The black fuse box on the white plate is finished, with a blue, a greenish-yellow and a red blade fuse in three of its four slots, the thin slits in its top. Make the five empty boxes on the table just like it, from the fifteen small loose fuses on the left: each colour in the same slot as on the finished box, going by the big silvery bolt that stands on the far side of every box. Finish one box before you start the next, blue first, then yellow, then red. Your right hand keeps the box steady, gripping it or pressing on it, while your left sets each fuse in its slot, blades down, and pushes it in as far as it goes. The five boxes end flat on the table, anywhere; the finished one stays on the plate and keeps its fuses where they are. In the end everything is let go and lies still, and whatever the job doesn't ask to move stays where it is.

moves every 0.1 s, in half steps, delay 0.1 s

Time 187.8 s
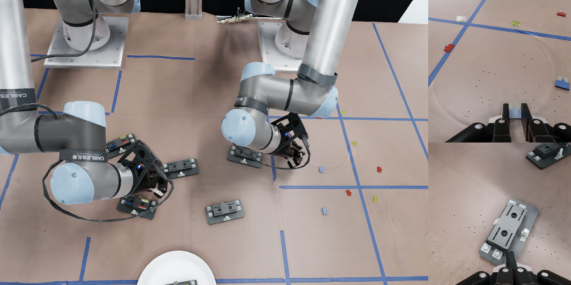C559 R480697337547578542567500426000 L577698360569569519527500404016

L500500500500500500484
L500500500500500500484
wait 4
L500488500
L500476500
L498470500498498502490
L498468500
L496470498494498506490
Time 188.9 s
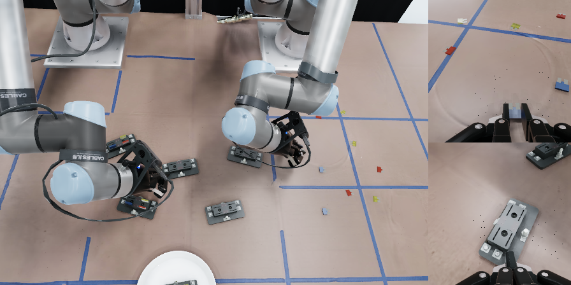C559 R480697337547578542567500426000 L577696360569570519527500404016

L494474498492496506490
L494474498488496508490
L492476498486494508490
L492476498482494508490
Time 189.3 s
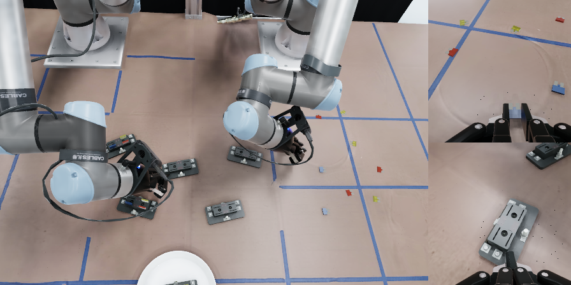C559 R480697337547578542567500426000 L576693360567572518528497404016

L490478496480492508490
L490478496476490508490
L490478496474490508490
L488478496472488508490
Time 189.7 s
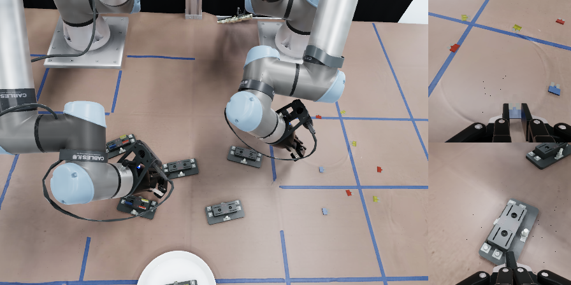C559 R480697337547578542567500426000 L575690360564575514531490406016

L488476496470486510490
L488476496468484510490
L486476496464482512490
L486478496462480512490
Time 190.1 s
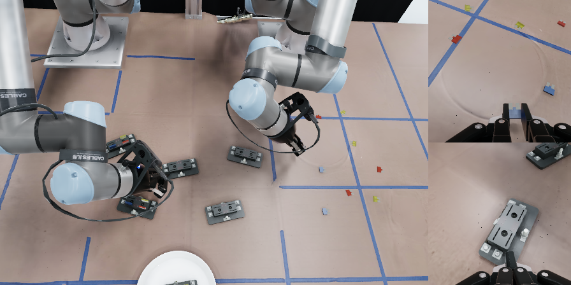C559 R480697337547578542567500426000 L573687359561579507537480409016

L486478496460478514490
L484478496458476514490
L484476496458474516490
L484476494456472518490
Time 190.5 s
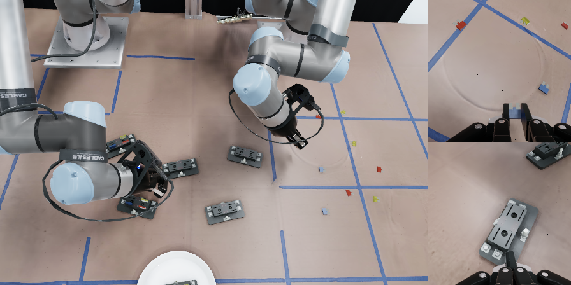C559 R480697337547578542567500426000 L572685359556583499547468418016

L484476494454470520490
L484476494454466522490
L482478494452464524490
L486482496464472518490
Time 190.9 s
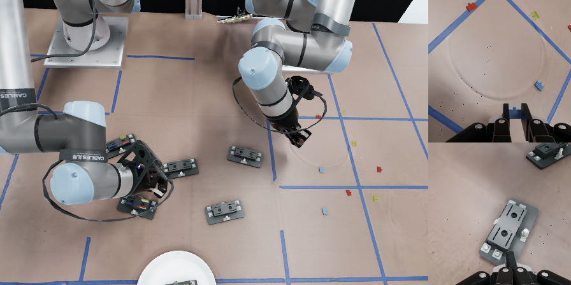C559 R480697337547578542567500426000 L570682358550586490559458432016

L490488498476480512490
L494492498486490508490
L498496500492494504490
hold
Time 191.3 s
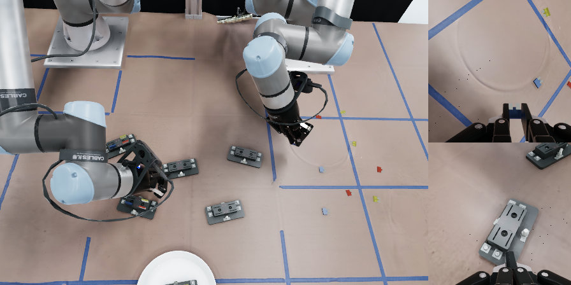C559 R480697337547578542567500426000 L568681358547587485567454441016

hold
hold
hold
hold
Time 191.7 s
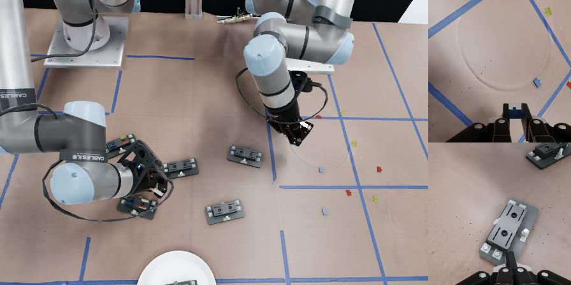C559 R480697337547578542567500426000 L568681358546587484567454442016

hold
L496498496
L486500488494498500490
L470500478488492502490
L448502464478488504490
L426504451470482508490
L403506441462478512490
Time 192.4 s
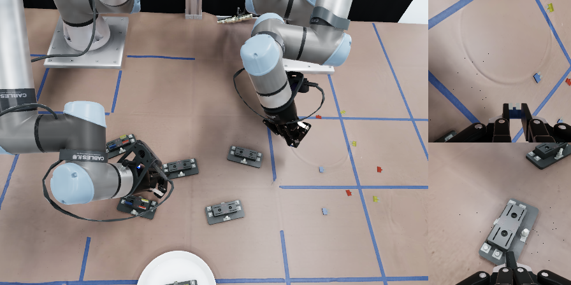C559 R480697337547578542567500426000 L564681355546587481570451448016

L381506435454472516490
L359508431448470520490
L341510433444466525490
L323512436442464531490
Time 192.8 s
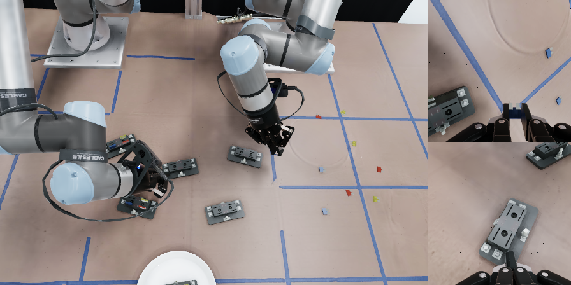C559 R480697337547578542567500426000 L550681347543585469578448466016

L309514444440462537490
L298514452440462541490
L292516464442462545490
L292518476444464549490
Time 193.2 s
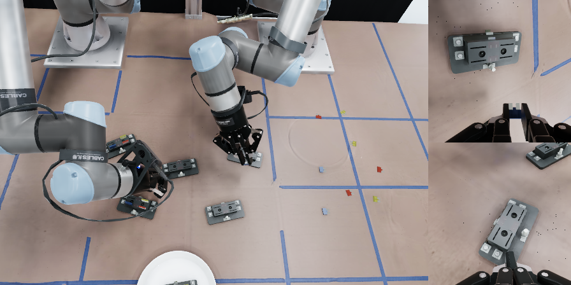C559 R480697337547578542567500426000 L528683341536581454589456492016

L296518490448466552490
L304518502452470554490
L318518510458472552490
L336518516464476548490
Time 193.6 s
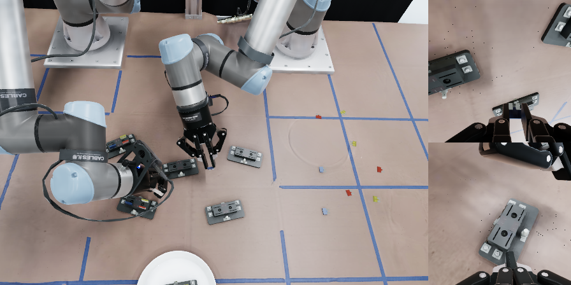C559 R480697337547578542567500426000 L504685339527576441596476513016

L358516521472480544490
L386514519478484536490
L416512517484488526490
L446508512490492516490
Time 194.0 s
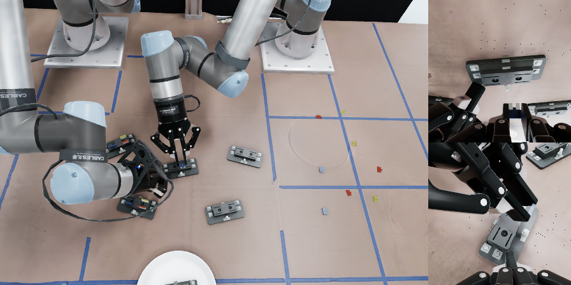C559 R480697337547578542567500426000 L488686342519573434597495523016

L468506508494496510490
L484504504
L492504502
L496504500
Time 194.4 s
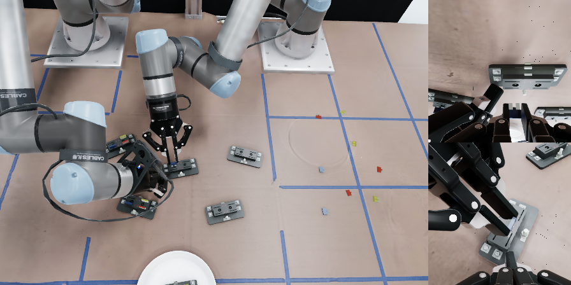C559 R480697337547578542567500426000 L484686342517572433597500525016

L496504500
L498504500
L498504500
hold
